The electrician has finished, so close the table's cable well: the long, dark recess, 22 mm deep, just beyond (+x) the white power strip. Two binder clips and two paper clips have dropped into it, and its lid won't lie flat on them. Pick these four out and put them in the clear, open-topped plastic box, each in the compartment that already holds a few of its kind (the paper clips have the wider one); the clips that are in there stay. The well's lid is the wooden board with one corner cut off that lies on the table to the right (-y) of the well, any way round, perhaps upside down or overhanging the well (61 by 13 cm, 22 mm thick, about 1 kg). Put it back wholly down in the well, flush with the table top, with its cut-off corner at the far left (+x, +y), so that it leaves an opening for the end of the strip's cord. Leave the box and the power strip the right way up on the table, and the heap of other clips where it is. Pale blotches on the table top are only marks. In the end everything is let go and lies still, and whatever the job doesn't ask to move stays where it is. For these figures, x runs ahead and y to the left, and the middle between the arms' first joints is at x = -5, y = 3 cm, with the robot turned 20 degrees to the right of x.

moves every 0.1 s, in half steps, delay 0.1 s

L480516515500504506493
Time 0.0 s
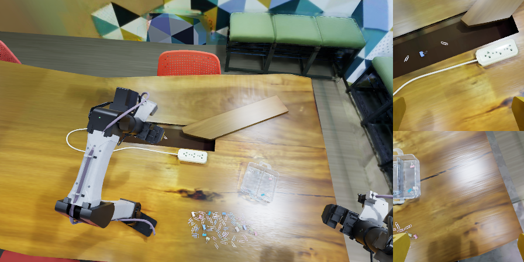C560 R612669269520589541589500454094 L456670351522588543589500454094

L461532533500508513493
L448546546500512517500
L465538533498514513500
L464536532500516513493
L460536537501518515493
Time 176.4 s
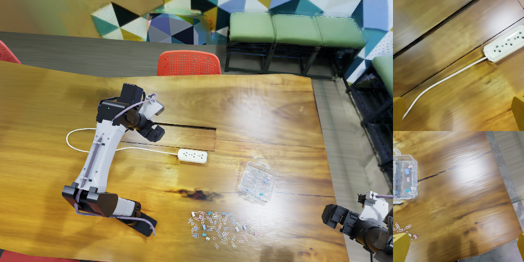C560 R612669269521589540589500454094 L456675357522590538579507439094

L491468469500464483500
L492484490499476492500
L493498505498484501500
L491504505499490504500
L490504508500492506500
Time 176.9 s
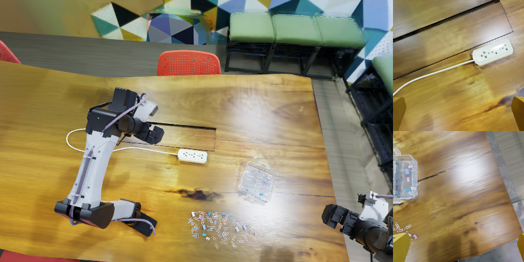C560 R612669269521589540589500454094 L457669351526587542587498451094

L488504508500492506500
L488504508500492506500
L488504508500494506500
L488504508500494506500
L488504508500494506500
L488504508501494508500
L488504508501494508500
L488504508501494508500
L488504508501494508500
L488504508501494508500
L488504508500494506500
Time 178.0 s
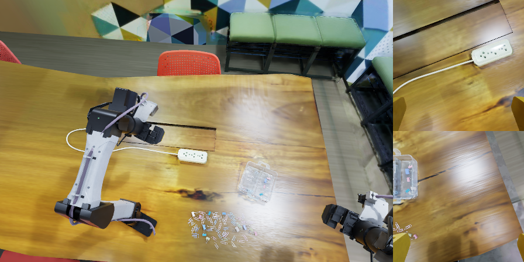C560 R612669269521589540589500454094 L457669351525587542588498452094

L490504508500494506500
L494504506
L496502506
L497502503
L497502503
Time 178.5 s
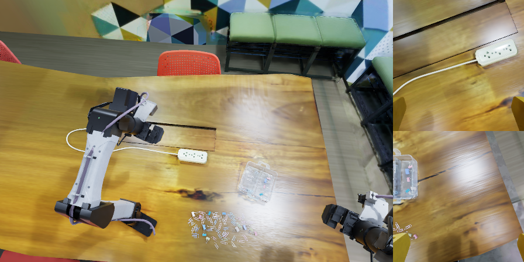C560 R612669269521589540589500454094 L456669351523588543589500454094

L497504503
L497504503
L497504503
L497504503
L497504503
L499504503
L499502503
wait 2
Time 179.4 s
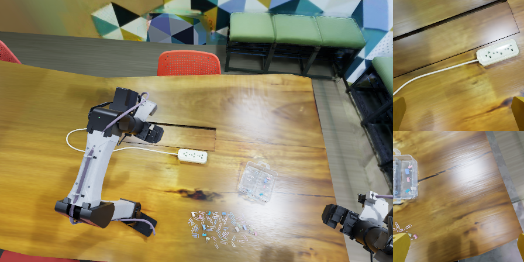C560 R612669269521589540589500454094 L455670351522588543589500454094

hold
hold
hold
hold
hold
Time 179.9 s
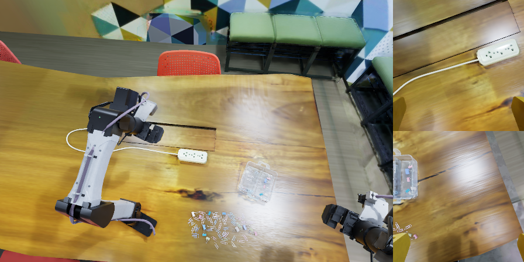C560 R612669269521589540589500454094 L455670352521588543589500455094

done
